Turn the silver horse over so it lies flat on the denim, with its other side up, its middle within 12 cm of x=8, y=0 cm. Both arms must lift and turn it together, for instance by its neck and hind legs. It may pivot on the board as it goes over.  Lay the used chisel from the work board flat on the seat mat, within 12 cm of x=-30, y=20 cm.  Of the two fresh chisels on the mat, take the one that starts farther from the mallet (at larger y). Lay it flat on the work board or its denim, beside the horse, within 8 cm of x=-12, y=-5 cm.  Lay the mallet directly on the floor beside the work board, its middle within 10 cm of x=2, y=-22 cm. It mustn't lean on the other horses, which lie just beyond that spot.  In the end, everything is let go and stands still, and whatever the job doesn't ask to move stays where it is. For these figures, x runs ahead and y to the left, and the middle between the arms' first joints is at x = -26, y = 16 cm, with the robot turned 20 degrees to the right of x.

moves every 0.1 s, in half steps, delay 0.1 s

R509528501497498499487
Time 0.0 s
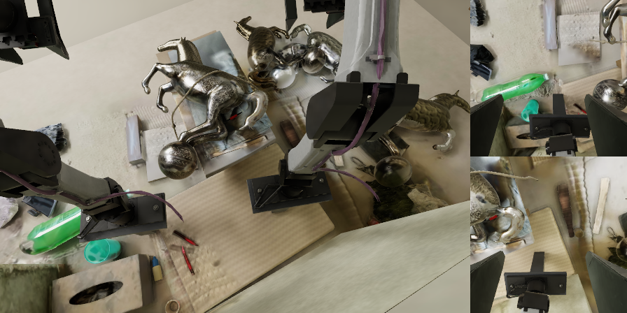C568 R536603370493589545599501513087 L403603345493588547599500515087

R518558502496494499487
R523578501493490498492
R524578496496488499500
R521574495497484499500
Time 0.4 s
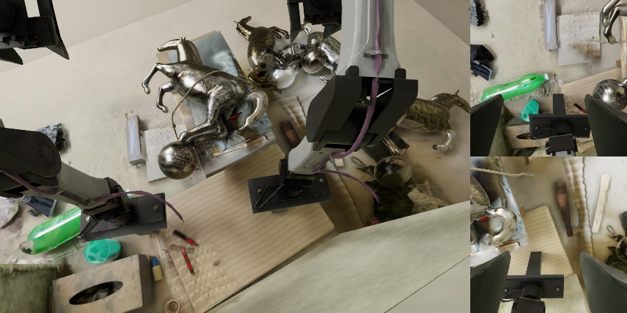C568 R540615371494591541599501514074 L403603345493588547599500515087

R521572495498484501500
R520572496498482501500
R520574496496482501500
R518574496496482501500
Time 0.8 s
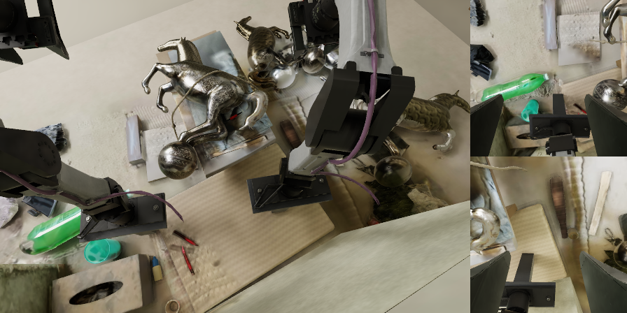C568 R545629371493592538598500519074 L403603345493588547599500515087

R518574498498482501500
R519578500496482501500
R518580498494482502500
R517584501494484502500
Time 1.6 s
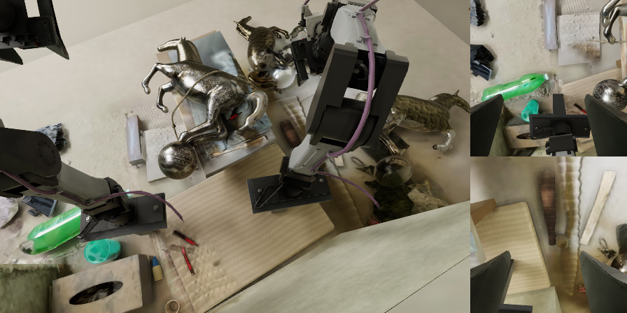C568 R553655373491594533596499529074 L403603345493588547599500515087

R509592495491484503500
R504592494493486504500
R504592492495490504500
R501590489496492506500
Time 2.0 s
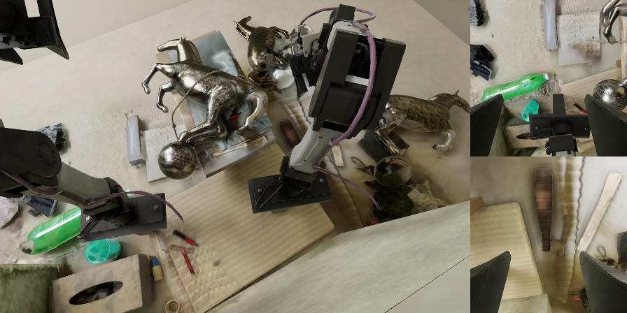C568 R555670373491595530594499534074 L403603345493588547599500515087

R498592488496494506500
R494592489497494505500
R493592485496496506500
R490592484496496506500
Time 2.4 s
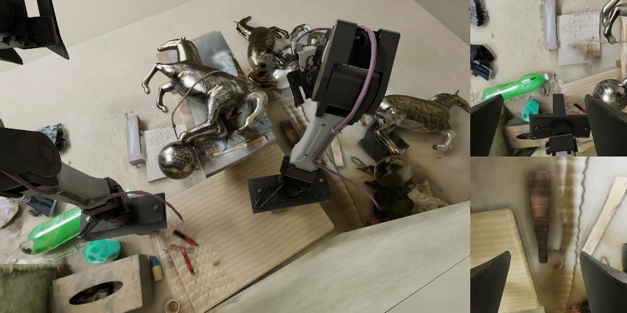C568 R556683374491595530594498535074 L403603345493588547599500515087

R488594483496496506500
R487592481496496506500
R487592481494496506500
R485590482496496506500
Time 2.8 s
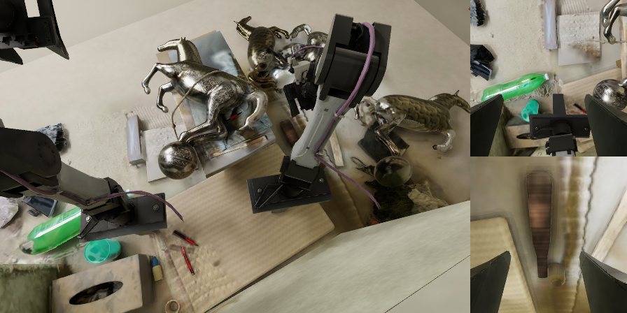C568 R556700373491595530594498535074 L403603345493588547599500515087

R485586482496496506500
R485562480496496506500
R486552484496496506500
R488544489497498505500
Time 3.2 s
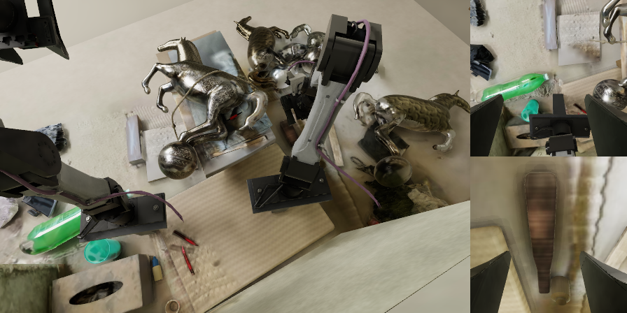C568 R556710372490595529594499535074 L403603345493588547599500515087

R488544489497498505500
R488540489497498505500
R489532491497498505500
R489528491497498505500
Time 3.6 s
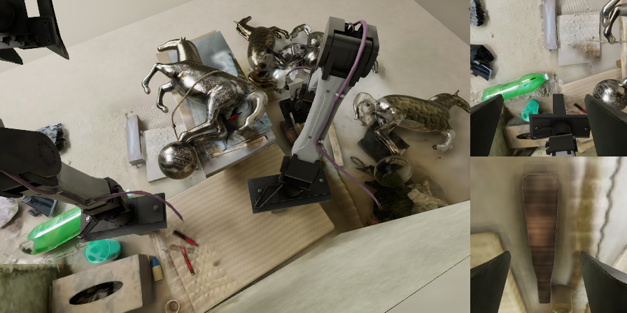C568 R556717372490595529594499535074 L403603345493588547599500515087

R490524495
R491522497
R491522497
R491520499
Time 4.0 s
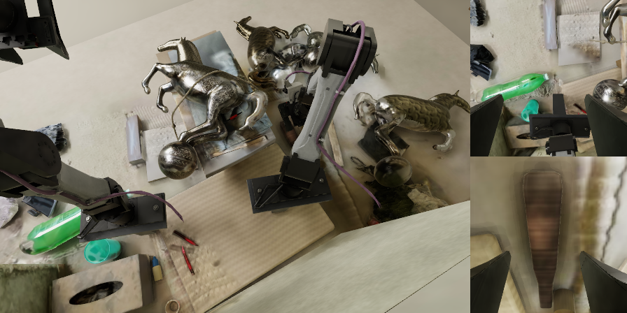C568 R555720371490596528594500535074 L403603345493588547599500515087

R491514499
R492508501
R492504503
R492504503
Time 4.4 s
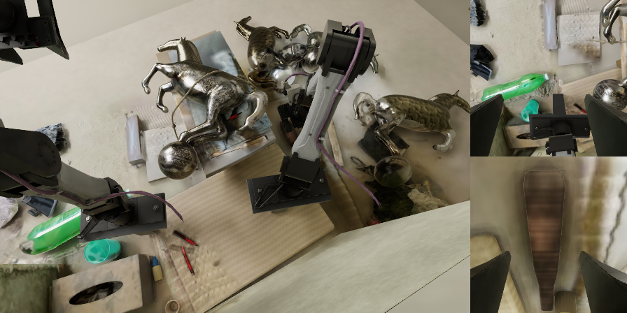C568 R555722370490596527594500535074 L403603345493588547599500515087

R492504503
R492504503
R492504503
R492504503
R494502502
R495502504
R497500503
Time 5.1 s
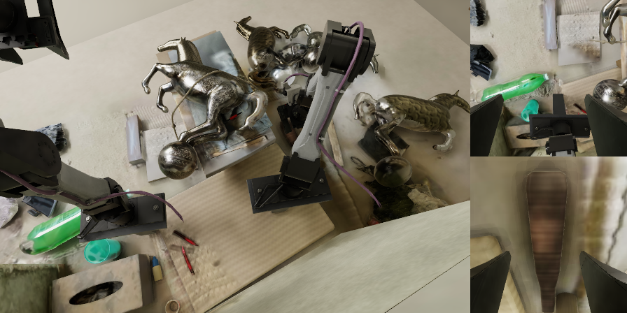C568 R555722370489596527594501535074 L403603345493588547599500515087

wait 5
R499522503
R501540502
R501536496
R501534496
